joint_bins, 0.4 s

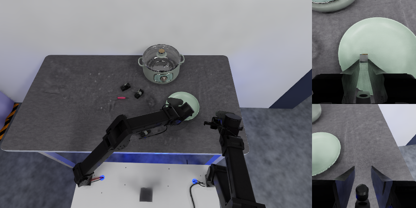R joints -11 49 26 -18 0 0, 270 -358 124, 75 -14 -65, -19 -98 0, 31. L joints -60 140 114 -33 -33 -41, 372 -147 49, 69 -9 -71, -15 -99 -2, 16. Camera -122 -44 926, 52 1 -86, 1 -100 -1

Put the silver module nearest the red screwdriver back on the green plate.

128 128 128 128 128 128 92 127 130 122 139 130 132 1
